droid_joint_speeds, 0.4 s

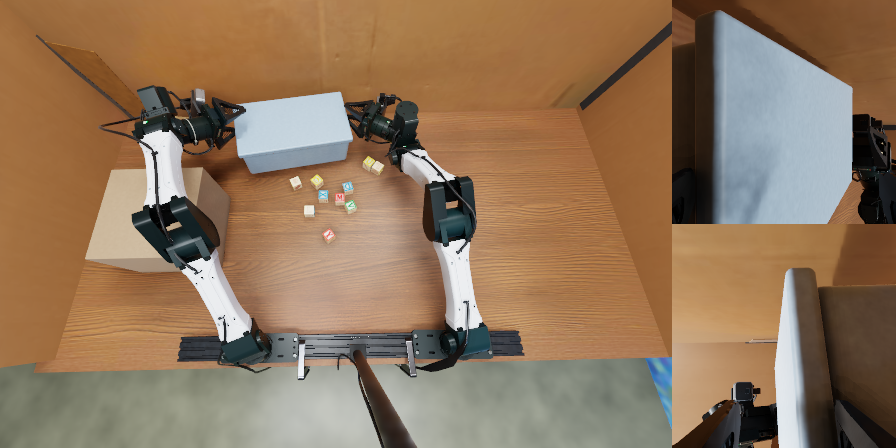R joints 11 156 122 32 -48 89, 650 -2 144, 52 85 -2, -2 -1 -100, 43. L joints 20 143 137 -48 57 -23, 592 312 188, 58 -68 -44, 4 -52 85, 87. Camera 68 36 788, 33 1 -94, -2 -100 -2

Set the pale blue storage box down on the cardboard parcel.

[0.00, 0.00, 0.00, 0.00, 0.00, 0.00, 0.53, 0.00, 0.00, 0.01, 0.00, 0.00, 0.00, 0.06]
